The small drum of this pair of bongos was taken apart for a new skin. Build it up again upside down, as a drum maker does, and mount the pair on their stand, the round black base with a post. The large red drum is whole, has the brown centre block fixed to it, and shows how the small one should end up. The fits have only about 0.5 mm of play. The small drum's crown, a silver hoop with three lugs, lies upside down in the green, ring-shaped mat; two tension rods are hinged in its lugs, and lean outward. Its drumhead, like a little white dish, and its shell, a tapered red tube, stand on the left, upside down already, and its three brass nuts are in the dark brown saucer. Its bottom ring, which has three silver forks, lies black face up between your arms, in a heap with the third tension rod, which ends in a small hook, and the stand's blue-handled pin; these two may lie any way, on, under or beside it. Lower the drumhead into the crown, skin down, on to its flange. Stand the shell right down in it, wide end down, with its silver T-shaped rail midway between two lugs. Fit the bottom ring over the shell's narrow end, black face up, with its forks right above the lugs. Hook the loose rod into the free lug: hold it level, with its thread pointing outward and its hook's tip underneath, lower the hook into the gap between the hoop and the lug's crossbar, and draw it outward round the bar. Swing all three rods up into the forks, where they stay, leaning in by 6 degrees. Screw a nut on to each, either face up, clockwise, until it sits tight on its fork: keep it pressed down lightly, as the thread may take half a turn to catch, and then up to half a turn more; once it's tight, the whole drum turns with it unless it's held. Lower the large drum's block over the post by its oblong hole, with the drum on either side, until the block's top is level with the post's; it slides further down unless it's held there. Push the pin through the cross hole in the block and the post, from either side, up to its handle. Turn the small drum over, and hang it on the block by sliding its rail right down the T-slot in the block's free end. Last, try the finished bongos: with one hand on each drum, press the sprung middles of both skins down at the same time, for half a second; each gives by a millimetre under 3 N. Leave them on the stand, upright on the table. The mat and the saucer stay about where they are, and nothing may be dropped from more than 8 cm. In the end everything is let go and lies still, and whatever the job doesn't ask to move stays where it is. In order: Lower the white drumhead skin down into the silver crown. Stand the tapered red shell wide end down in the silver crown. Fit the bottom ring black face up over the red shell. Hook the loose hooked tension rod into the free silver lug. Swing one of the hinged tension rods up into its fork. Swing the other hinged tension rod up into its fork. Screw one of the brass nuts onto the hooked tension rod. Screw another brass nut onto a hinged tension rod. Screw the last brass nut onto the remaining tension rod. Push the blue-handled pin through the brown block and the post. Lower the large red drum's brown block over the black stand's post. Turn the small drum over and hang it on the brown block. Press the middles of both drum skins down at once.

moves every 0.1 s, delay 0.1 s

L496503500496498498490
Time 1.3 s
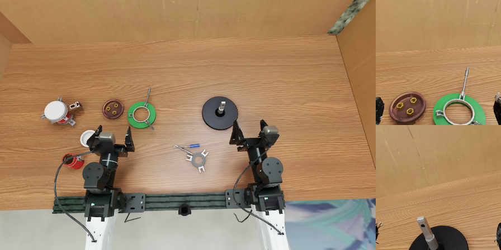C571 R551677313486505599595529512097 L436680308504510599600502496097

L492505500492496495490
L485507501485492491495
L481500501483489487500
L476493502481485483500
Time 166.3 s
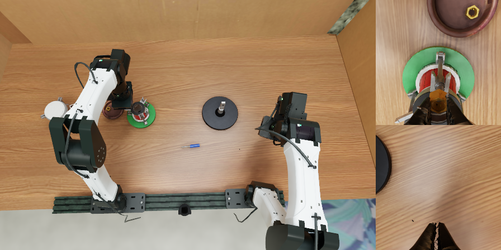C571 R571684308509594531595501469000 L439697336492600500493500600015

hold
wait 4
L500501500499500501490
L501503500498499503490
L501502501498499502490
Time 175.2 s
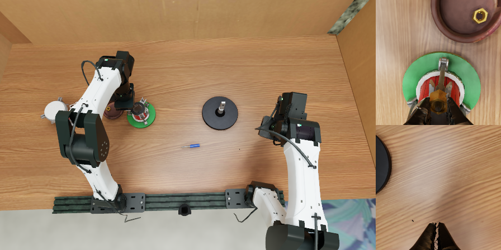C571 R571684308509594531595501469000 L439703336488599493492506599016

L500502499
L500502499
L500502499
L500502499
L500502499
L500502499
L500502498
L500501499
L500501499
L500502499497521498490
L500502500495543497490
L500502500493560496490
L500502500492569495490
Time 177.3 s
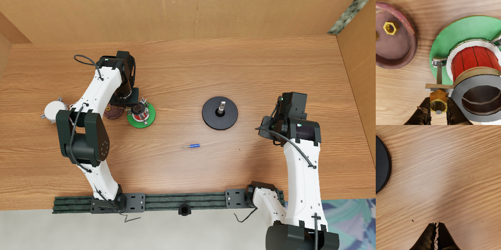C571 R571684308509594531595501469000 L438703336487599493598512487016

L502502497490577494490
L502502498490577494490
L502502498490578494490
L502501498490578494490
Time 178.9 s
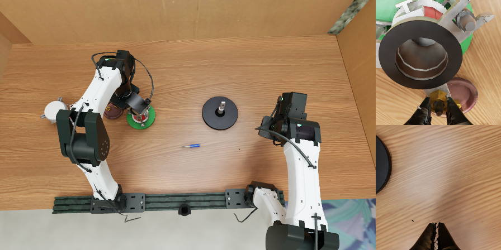C571 R571684308509594531595501469000 L438703338487599496447489416016

L501501494
L502501495
L502502497
L502501498
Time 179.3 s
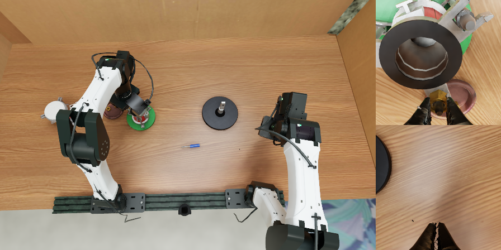C571 R571684308509594531595501469000 L438703337487599494447488416016

L501501498
L502501498
L502501498
L502501498
L501501498
L501501499
L501501499
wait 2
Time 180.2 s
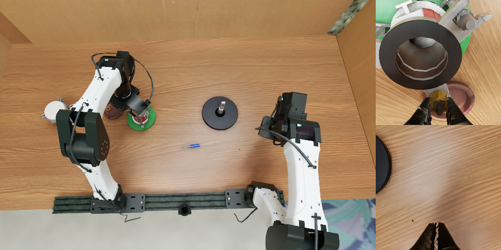C571 R571684308509594531595501469000 L438703337488599493447488416015

hold
L501501500501500500519
L501501500501500500519
L500499502501500500515
L500498508503500500500
L500498508503500500500
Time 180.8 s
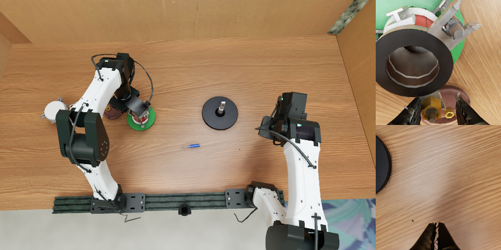C571 R571684308509594531595501469000 L438704335489599490447486416033

L500498507503500500500
L502481511506500500500
L504463514508501500500
L496457516510493499500
L487456519512485500500
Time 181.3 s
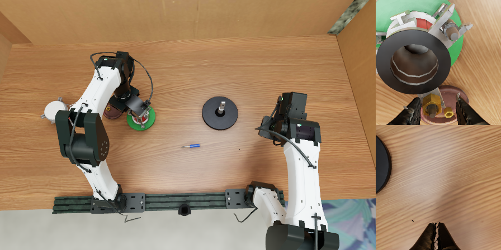C571 R571684308509594531595501469000 L440700336492599491447488416033

L479477515509473502500
L474494514508464503500
L474502515508459503490
L477505516508457503490
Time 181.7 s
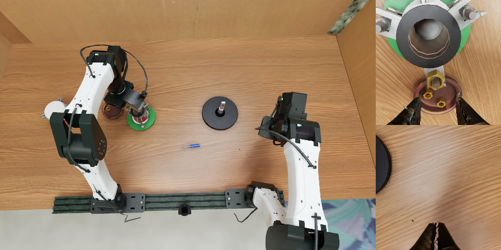C571 R571684308509594531595501469000 L435698338495600494473493404029

L478509513507456502494
L478512512506455502500
L476512511505454501500
L474512512505453501500
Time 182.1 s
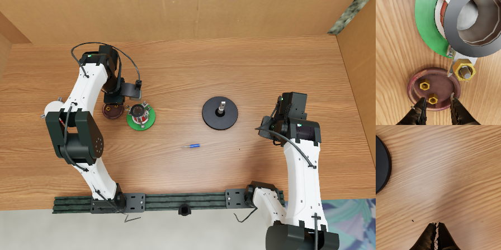C571 R571684308509594531595501469000 L431701342498600499515499401023

L474512512505453500500
L474512511504453500500
L475512510504455499500
L476513510503457500500
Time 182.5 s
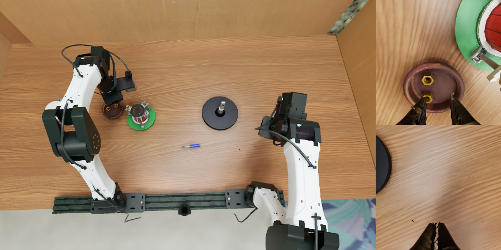C571 R571684308509594531595501469000 L425706346501600504556503417023

L478514508503463500500
L480516507502467501500
L483518504501477501500
L486521502500485502500
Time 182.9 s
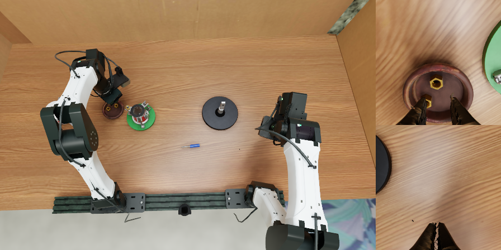C571 R571684308509594531595501469000 L421711348502600506579502439023

L488514501500492503500
L489507500500495504500
L489500502501496504500
L489499503501497505500
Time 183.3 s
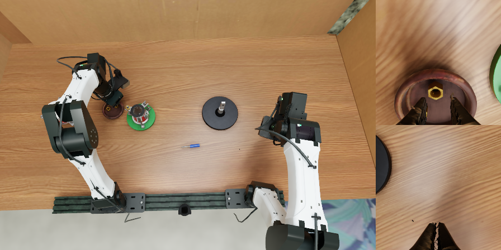C571 R571684308509594531595501469000 L421715347503600505582501443023

L489498503501497505500
L489498503501497505500
L489498502501498505500
L490498502501498504500
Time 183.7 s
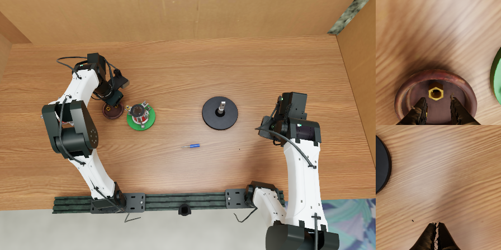C571 R571684308509594531595501469000 L421715348502600506583502444023

L493498501501499503500
L496498501
L498498501
hold
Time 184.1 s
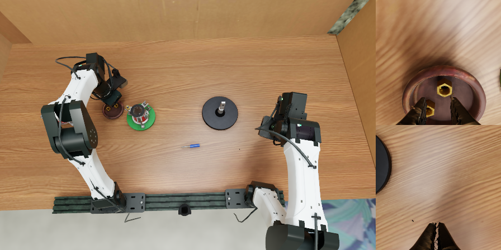C571 R571684308509594531595501469000 L419715348499600506583504445023

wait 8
L501499501
L501498502
L501504500499500499500
L501510499497500499500
L501514498496500499500
L501518496495500499500
L501519496495500499500
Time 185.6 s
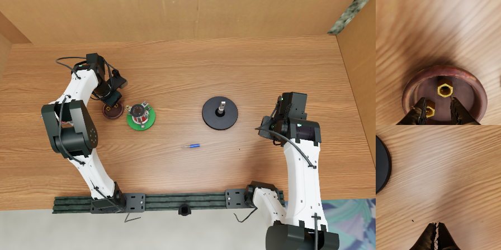C571 R571684308509594531595501469000 L419717347499600505583503445023

L501519496495500499500
L501517496495500499500
L501516496496500499500
L501512498497500499500
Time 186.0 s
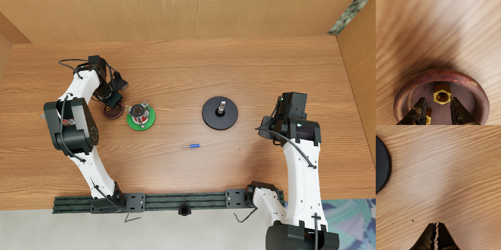C571 R571684308509594531595501469000 L419720347500600502583501445023

L501510498
L501509498497500499500
L501509497497500499500
L501509498
L501509498
L501507499
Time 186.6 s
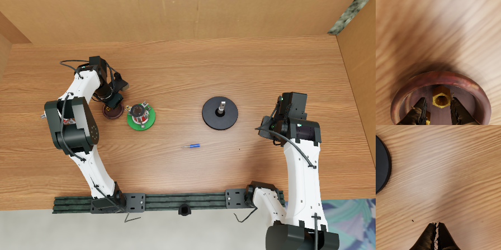C571 R571684308509594531595501469000 L419722346500600500583500445023

L501503500
hold
L500498502
L500498502
L500498502
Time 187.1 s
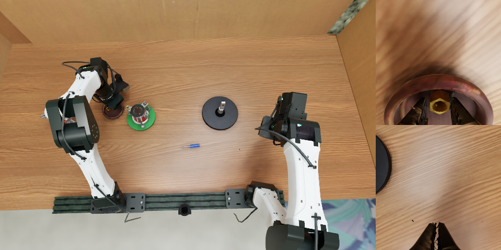C571 R571684308509594531595501469000 L419722346500600499583500445023

hold
hold
hold
L501500500500500500477
L501500500500500500477
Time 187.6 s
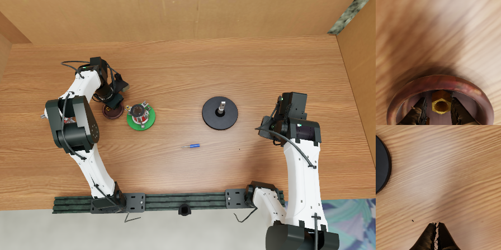C571 R571684308509594531595501469000 L419722346500600500584500445015

L500500500500500500486
L501500500500500500486
L501500500500500500486
L498481504503500501490
L497463508505500502490
L497445507506500502490
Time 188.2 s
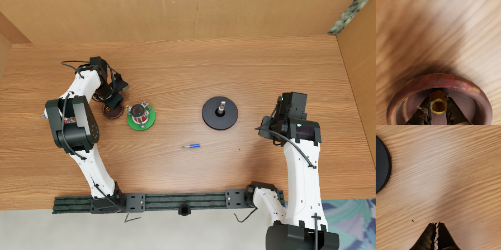C571 R571684308509594531595501469000 L419720346501600498584498445015

L496431506507500502490
L505418504508495502490
L513413502508490501490
L519438493505476501490
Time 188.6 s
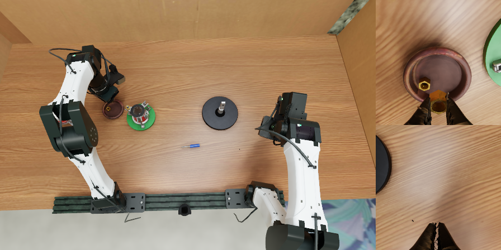C571 R571684308509594531595501469000 L419700345501600497585498448015

L522466486502465500490
L524488481499457500490
L523498479498453499490
L525498478498451500490
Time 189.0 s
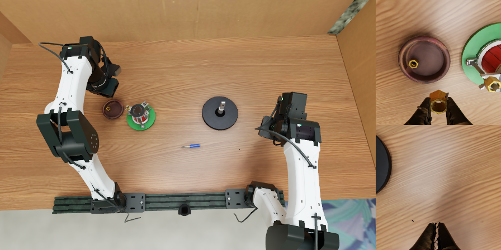C571 R571684308509594531595501469000 L425693342501600498598499481015

L527495478499451500490
L528492480500450501490
L527492480500450501490
L526494479500450501490
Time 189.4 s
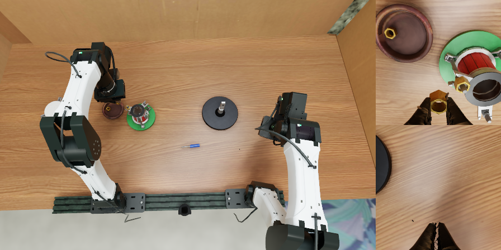C571 R571684308509594531595501469000 L433693337501600495596500528015

L526495479500450501490
L526495478500449501490
L526495479500449502490
L525495478499449502490
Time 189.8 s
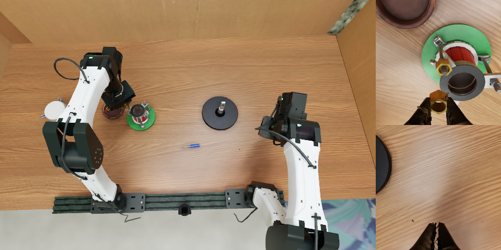C571 R571684308509594531595501469000 L442693331502600494573502568015

L524496478499449502490
L523500479499451502490
L522502479499453503490
L514506484499466502490
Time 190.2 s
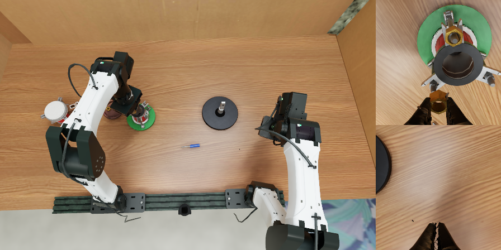C571 R571684308509594531595501469000 L450693327503600493534505594015

L507508488500478502490
L502507491501488502490
L501505491501494502490
L501501492
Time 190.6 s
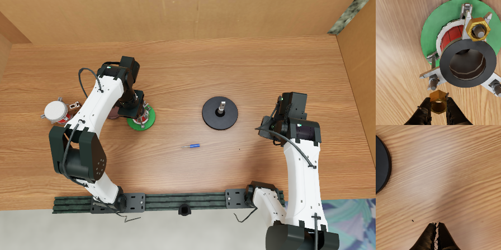C571 R571684308509594531595501469000 L451697326504600493517506598015

L501498492
L501497492
L501497492
L500497492
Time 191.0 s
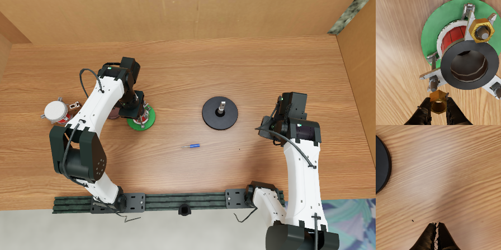C571 R571684308509594531595501469000 L452697325504600493516506599015

L500498495
L498499497
L498501499
L498501499
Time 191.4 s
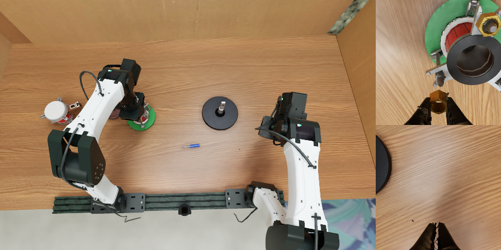C571 R571684308509594531595501469000 L452696324503600494516505599015

hold
hold
hold
hold
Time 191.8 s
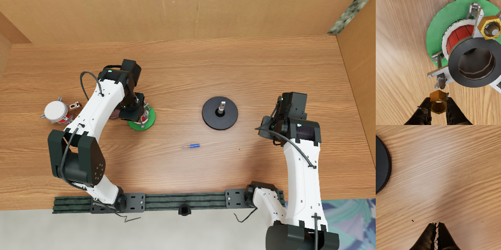C571 R571684308509594531595501469000 L452696324502600494516505599015

hold
L498500501499500500490
L496501501497500500490
L495502503
L496502505
L497502506
L497502506
L497502506
L497502506
L497502506
L497502505
L498501503
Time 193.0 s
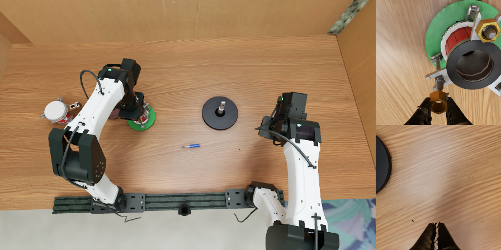C571 R571684308509594531595501469000 L451697325502600493516507599015

hold
hold
hold
hold
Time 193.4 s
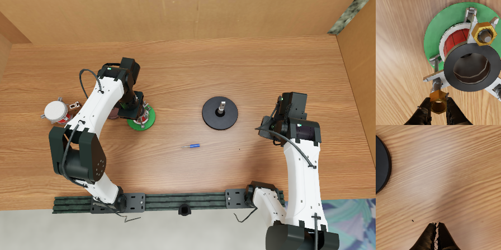C571 R571684308509594531595501469000 L451697325502600493516507598015

L501504499498500500490
L501508499497500500490
L501512498496500500490
L500513498495500500490
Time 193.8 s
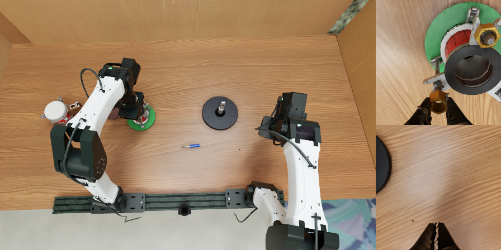C571 R571684308509594531595501469000 L450699325501599490516510598016

L500511498496500500490
L501508498497500500490
L501505499
L501507499498500500490
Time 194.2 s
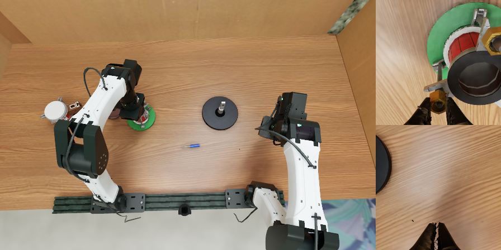C571 R571684308509594531595501469000 L450701325501599487516513598016

L501507498
L501506498
L501506498
L501506498
L501506498
L501506498
L501506498
L501506497
L500506497
L500506497
L500506497
L500506497
L500506496
L501503497
L501500497500500500490
L501500499500500500514
L501500498500500500514
L501500498500500500512
L501498499
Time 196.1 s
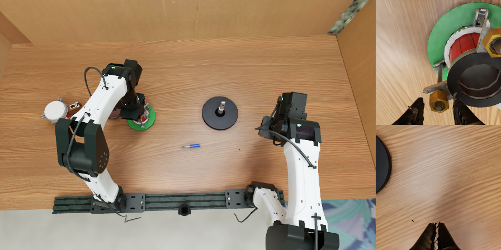C571 R571684308509594531595501469000 L450702324501599486516514598028

L501497499
L501497499
L501498499
L501500498
L500501497500500500500
L500501497
L500501497499499500500
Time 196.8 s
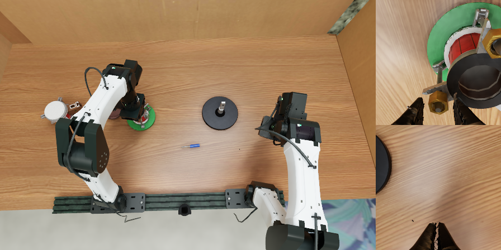C571 R571684308509594531595501469000 L450702325501599486516514598028

L500502497
L500502497
L500502497
L500502497
L500502497
L501501497
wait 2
